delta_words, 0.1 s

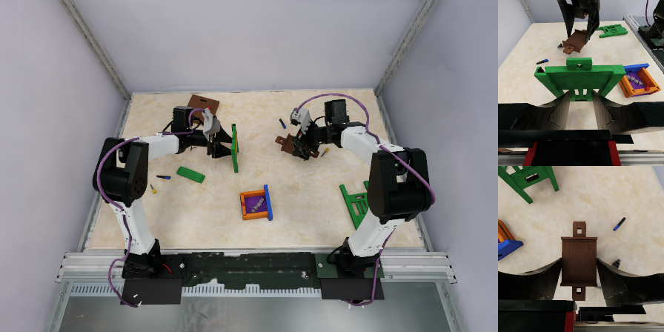R 155 771 510, -67 65 37, 46 -3 89, 72. L -79 755 498, 98 17 0, 0 1 -100, 44. Camera 862, -2 88 48, 100 3 0

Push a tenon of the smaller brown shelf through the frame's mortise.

R left 38 down 8 near 12 tipnear 2 ccw 10 tipleft 1 close 12 L right 0 close 12
